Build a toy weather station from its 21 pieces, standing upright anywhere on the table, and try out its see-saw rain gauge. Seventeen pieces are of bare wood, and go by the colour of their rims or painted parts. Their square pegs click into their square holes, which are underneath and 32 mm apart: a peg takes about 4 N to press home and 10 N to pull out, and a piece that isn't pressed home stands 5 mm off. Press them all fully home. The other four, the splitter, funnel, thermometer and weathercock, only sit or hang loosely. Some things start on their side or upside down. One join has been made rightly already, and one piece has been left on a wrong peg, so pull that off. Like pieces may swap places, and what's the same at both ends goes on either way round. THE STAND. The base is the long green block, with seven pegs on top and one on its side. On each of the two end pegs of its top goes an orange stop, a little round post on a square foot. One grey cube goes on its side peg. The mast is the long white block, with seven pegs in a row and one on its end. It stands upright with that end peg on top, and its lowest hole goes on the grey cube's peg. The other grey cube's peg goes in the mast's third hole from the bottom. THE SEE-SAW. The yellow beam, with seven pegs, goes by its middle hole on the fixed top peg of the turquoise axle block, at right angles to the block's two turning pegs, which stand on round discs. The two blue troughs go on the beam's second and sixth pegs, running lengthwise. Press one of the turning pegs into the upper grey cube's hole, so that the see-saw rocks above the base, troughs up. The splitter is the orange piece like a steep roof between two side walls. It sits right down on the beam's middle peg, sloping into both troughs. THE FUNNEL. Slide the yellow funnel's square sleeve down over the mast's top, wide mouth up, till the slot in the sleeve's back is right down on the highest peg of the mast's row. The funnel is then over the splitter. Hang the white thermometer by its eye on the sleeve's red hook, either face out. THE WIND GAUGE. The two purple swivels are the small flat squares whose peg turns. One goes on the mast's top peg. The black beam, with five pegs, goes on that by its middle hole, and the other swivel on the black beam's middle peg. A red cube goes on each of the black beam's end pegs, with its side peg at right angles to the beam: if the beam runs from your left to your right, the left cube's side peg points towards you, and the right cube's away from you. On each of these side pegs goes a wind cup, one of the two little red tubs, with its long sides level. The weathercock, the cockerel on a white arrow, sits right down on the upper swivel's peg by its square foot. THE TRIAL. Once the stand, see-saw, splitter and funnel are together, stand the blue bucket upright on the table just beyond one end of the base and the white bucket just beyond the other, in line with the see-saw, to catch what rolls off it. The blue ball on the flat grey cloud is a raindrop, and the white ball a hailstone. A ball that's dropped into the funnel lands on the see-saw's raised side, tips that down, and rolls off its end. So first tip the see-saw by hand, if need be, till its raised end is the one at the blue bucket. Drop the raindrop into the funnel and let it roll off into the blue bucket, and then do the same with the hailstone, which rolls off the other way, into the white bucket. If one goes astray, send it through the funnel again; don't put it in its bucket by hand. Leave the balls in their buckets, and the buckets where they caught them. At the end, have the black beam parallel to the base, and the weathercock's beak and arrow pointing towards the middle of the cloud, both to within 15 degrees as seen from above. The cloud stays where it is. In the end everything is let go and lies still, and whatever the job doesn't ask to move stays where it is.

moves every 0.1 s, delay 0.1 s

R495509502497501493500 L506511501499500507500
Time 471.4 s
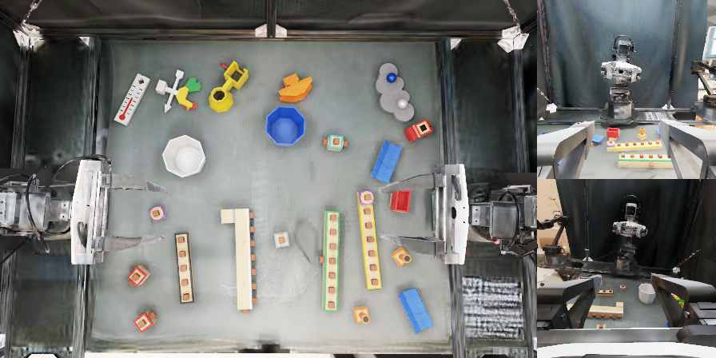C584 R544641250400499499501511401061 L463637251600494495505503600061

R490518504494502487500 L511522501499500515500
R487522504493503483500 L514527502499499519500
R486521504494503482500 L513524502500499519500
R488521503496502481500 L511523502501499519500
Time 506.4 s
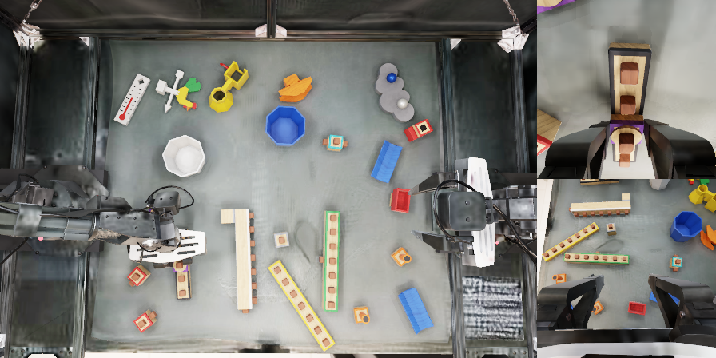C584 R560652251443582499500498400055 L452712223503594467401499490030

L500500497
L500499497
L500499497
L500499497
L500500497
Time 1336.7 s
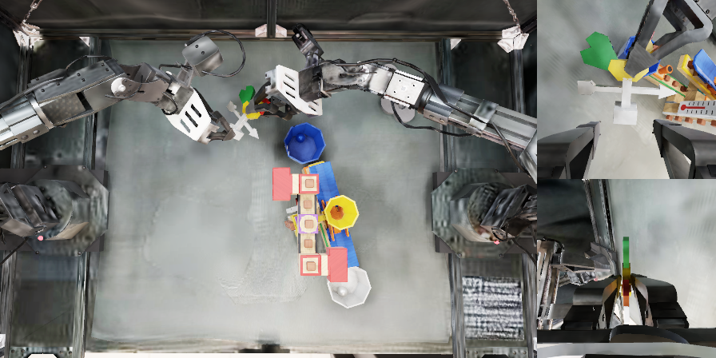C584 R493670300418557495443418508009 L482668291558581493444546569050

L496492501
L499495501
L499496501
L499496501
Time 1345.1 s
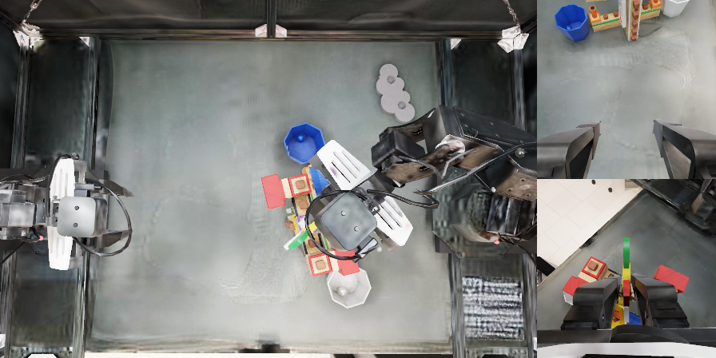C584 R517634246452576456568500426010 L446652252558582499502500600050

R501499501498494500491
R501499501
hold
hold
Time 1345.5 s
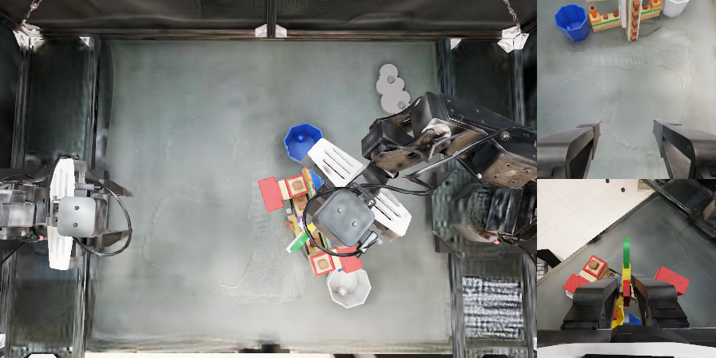C584 R517634246456575451573499432010 L446652252558582499502500600050

hold
hold
hold
hold
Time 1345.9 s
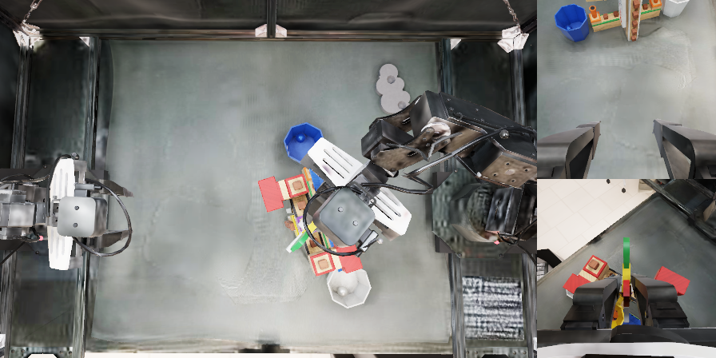C584 R517634246456575451574499432010 L446652252558582499502500600050

hold
hold
hold
R501500500500500500527
R501500500500500500527
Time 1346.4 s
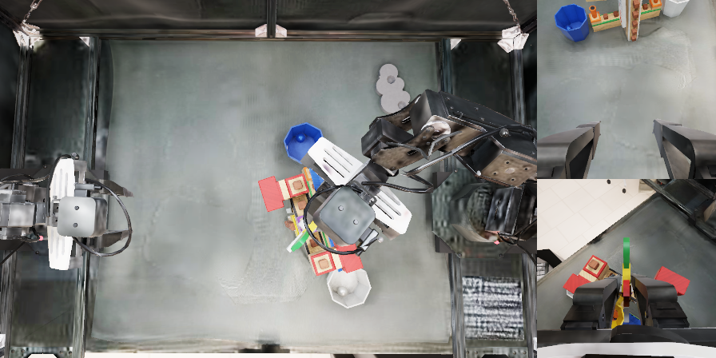C584 R517634246456575450574499432012 L446652252558582499502500600050

R500499500500500500521
hold
hold
hold
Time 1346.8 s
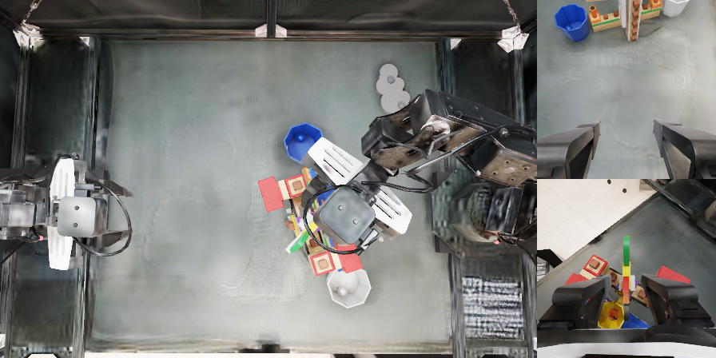C584 R518634246456575450574498432036 L446652252558582499502500600050

hold
R503489503501500502500
R506478506502500504500
R510471511502501504500
R512468515501501503500
R506472514501501503500
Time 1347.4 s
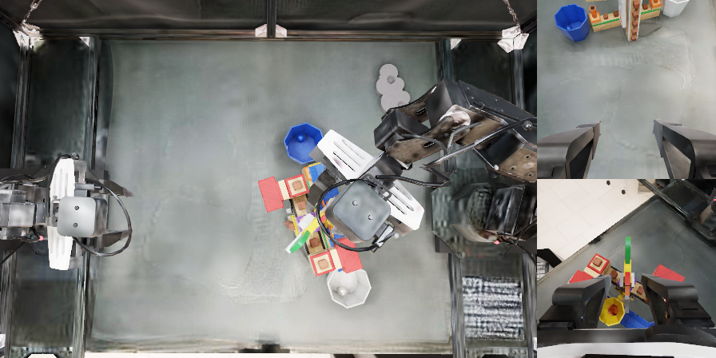C584 R520629248455575451574501433036 L446652252558582499502500600050

R499475511502502503500
R492470507503504506500
R488464506504505509500
R485450505505508513500
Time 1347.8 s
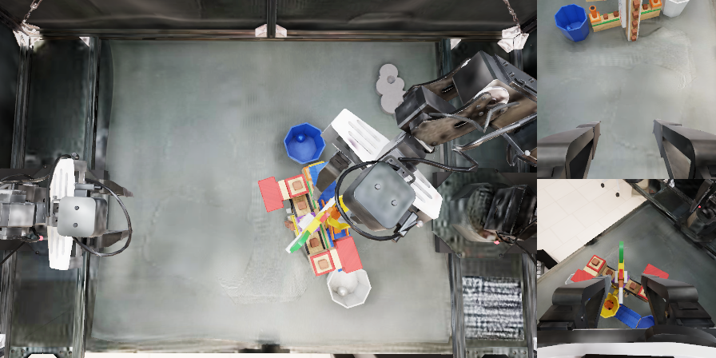C584 R520619252450574454572506431036 L446652252558582499502500600050

R484439505506510516500
R485433501505512517500
R488431498504513518500
R493436497502513517500
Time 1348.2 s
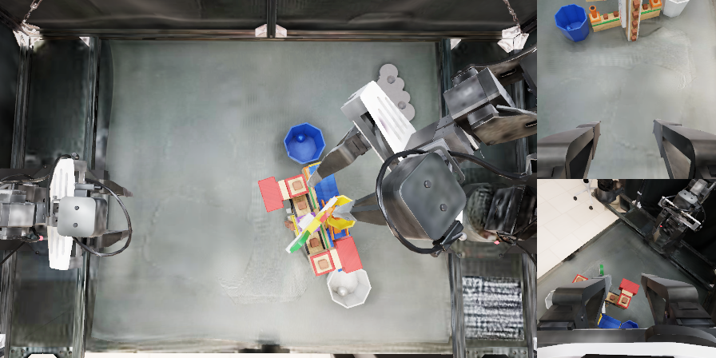C584 R515599254432565467559522423036 L446652252558582499502500600050

R498441496500513516500
R506455495496514512500
R514465493494515509500
R522484492493515504500
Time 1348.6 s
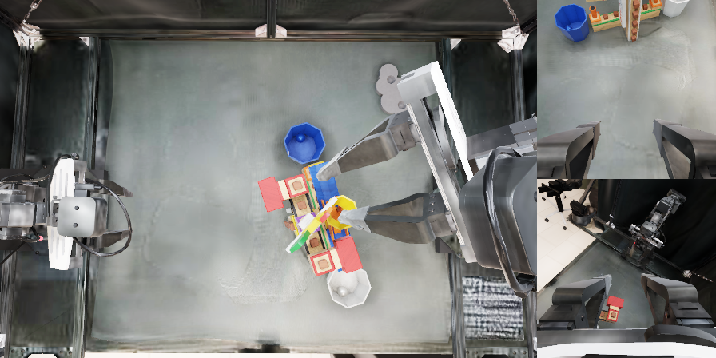C584 R515582254418553479541528413036 L446652252558582499502500600050

R527500491492514501500
R529524493491513496500
R531539494490513492500
R533554496491512490500
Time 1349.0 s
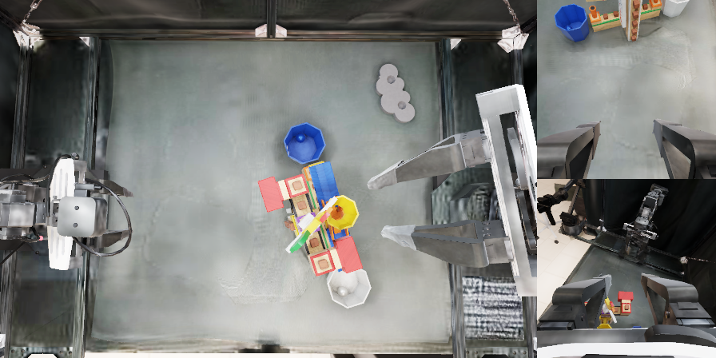C584 R526583251415552488525518405036 L446652252558582499502500600050

R533563496492511488500
R532567498494510488500
R530570498495509488500
R529572499497508488500
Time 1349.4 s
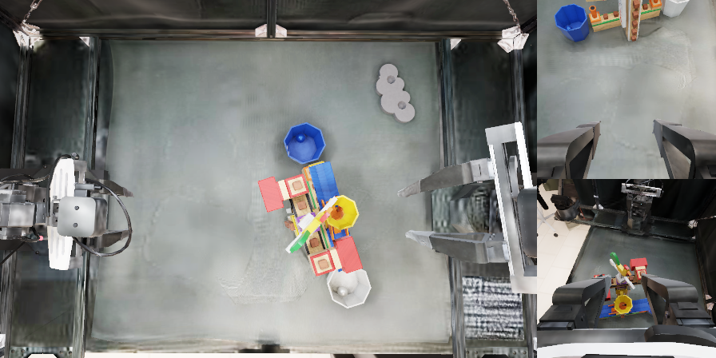C584 R539603250422562493513505401036 L446652252558582499502500600050

R528572500497507488500
R526570500498506488500
R525567501499506488500
R522560500499504489500
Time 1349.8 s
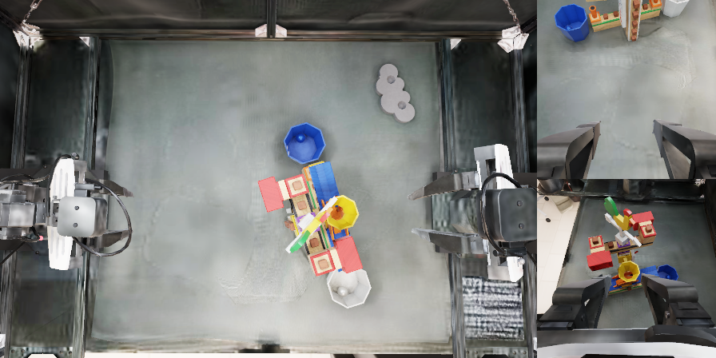C584 R550627250430572497504500400036 L446652252558582499502500600050

R519554500500503490500
R515545501500503491500
R512538501500502492500
R509529501500501494500
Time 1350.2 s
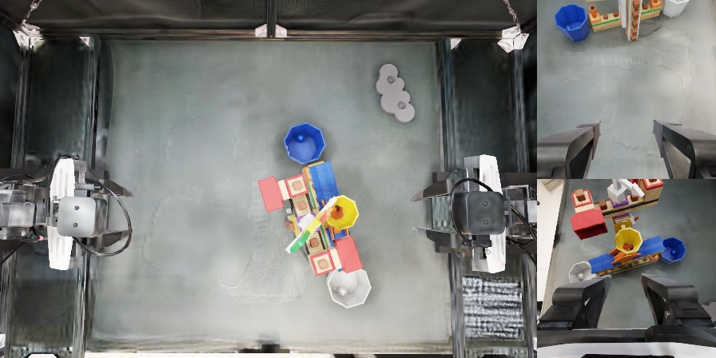C584 R558644250439579499500498400036 L446652252558582499502500600050

R507523501501501495500
R503514501501501497500
R500509500
R498505500
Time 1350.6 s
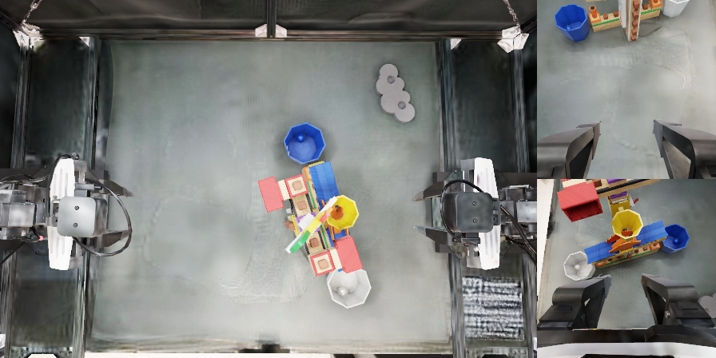C584 R560650250442581500499498400036 L446652252558582499502500600050

R498504500
R497504500
R497504500
R498504500
R498503499
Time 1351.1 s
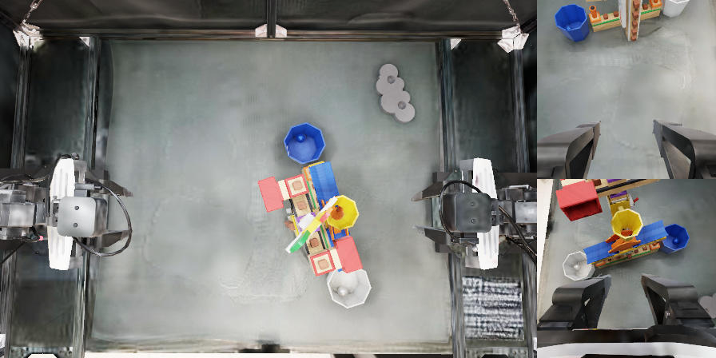C584 R560650250442582500499499400036 L446652252558582499502500600050

R499502500
hold
hold
hold
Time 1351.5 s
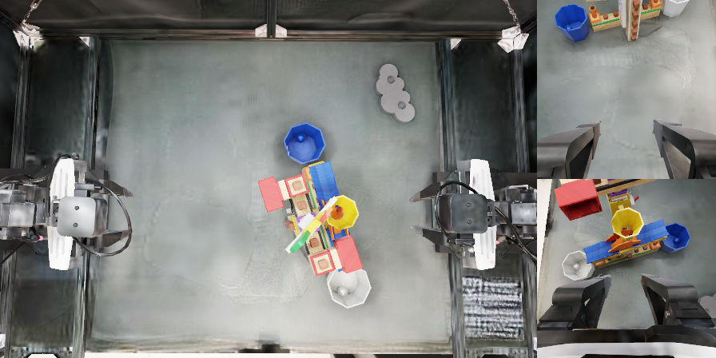C584 R560651250443582500499499400036 L445652252558582499502500600050

hold
hold
hold
hold
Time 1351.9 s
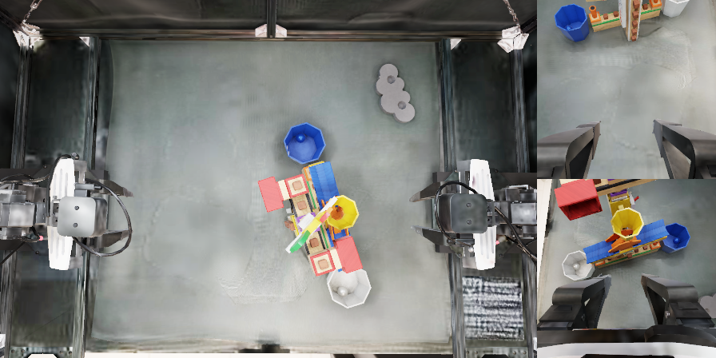C584 R560651250443582500499499400036 L445652252558582499502500600050

hold
hold
hold
hold
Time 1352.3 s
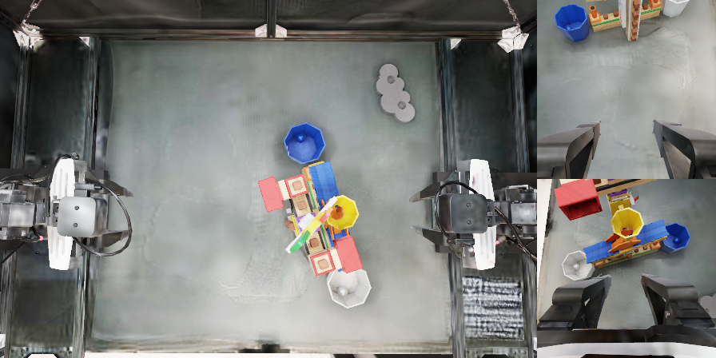C584 R560651250443582500499499400036 L445652252558582499502500600050

hold
hold
hold
hold
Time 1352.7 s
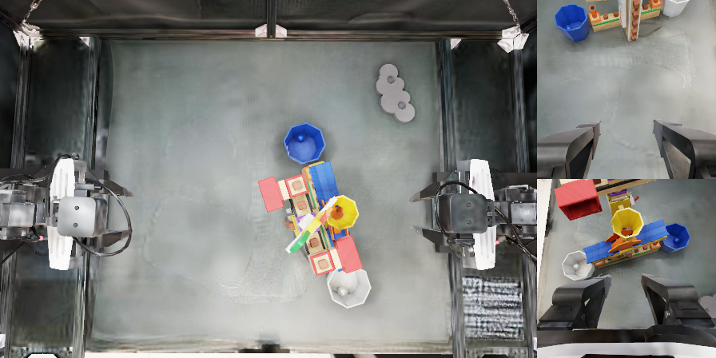C584 R560651250443582500499499400036 L445652252558582499502500600050

done
